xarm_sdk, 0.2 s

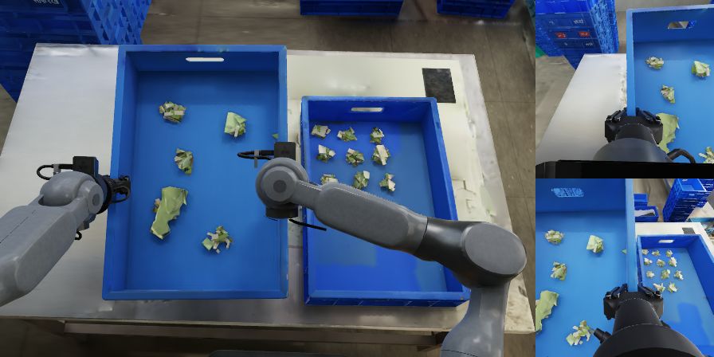R 600 30 243, 47 1 -88, 3 -100 1, 16. L 586 408 247, 57 1 -82, 2 -100 0, 16. Camera 110 47 1243, 44 1 -90, 3 -100 0
right.set_servo_cartesian([600.1, 30.0, 243.2, 179.5, -28.1, 1.9])
right.set_gripper_position(153)
left.set_servo_cartesian([586.0, 408.2, 246.6, -179.9, -35.0, 1.1])
left.set_gripper_position(156)

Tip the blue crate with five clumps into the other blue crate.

right.set_servo_cartesian([601.6, 31.2, 246.9, 180.1, -28.4, 1.2])
right.set_gripper_position(0)
left.set_servo_cartesian([589.3, 410.2, 251.3, -179.7, -35.1, 1.2])
left.set_gripper_position(0)
